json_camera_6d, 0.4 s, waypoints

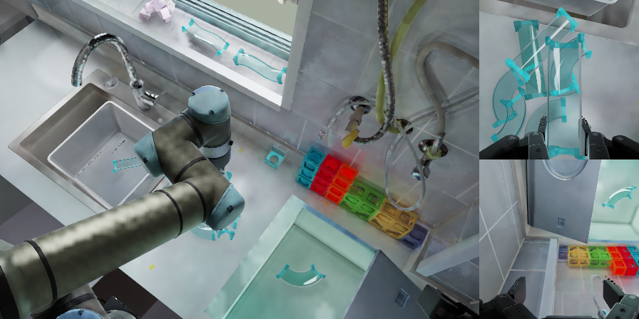R 316 215 483, 30 8 95, -82 -48 30, 88. L -57 47 912, 0 48 88, 38 -81 44, 38. Camera 1156, 0 -47 -88
{"right": {"position": [0.316, 0.215, 0.483], "rotation": [-0.481, 0.873, 0.080, -0.824, -0.481, 0.298], "gripper": 0.088}, "left": {"position": [-0.057, 0.047, 0.912], "rotation": [-0.923, -0.339, 0.182, 0.384, -0.812, 0.439], "gripper": 0.038}}

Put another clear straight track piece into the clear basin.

{"right": {"position": [0.316, 0.215, 0.483], "rotation": [-0.481, 0.873, 0.080, -0.824, -0.481, 0.298], "gripper": 0.088}, "left": {"position": [-0.182, 0.011, 0.984], "rotation": [-0.968, -0.230, 0.103, 0.250, -0.829, 0.501], "gripper": 0.000}}
